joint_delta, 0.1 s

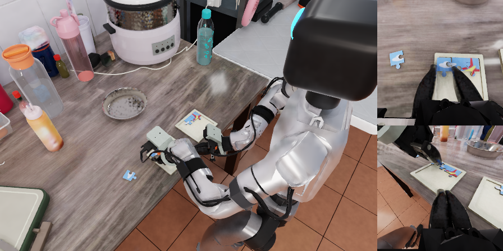R joints -32 -31 83 -3 50 -6 -49, 276 30 12, 83 42 -36, 45 -89 0, 0. L joints -39 33 -38 9 -70 45 30, 361 102 21, 63 -14 -76, -22 -98 0, 28. Camera 57 466 741, 30 -56 -78, -88 -47 0

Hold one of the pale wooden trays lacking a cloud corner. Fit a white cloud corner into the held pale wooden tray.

R495495501492513515503500 L499498496502505497495493
